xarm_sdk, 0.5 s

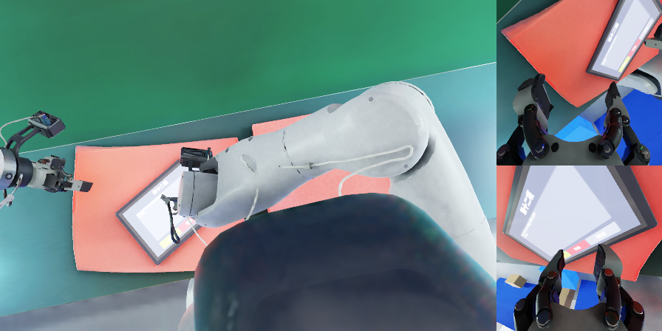R 245 143 72, 0 24 -97, -24 -94 -24, 46. L 352 376 147, -8 -42 -90, -52 -76 40, 82. Camera 188 27 958, 15 -3 -99, -19 -98 0
right.set_servo_cartesian([244.6, 142.9, 72.2, -166.2, 3.4, -13.6])
right.set_gripper_position(321)
left.set_servo_cartesian([352.1, 376.0, 146.6, 156.2, -9.1, -30.3])
left.set_gripper_position(581)

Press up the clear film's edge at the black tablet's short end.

right.set_servo_cartesian([269.2, 134.5, 73.2, -169.3, 1.4, -0.8])
right.set_gripper_position(312)
left.set_servo_cartesian([349.4, 434.1, 161.8, 154.2, -12.3, -15.2])
left.set_gripper_position(709)
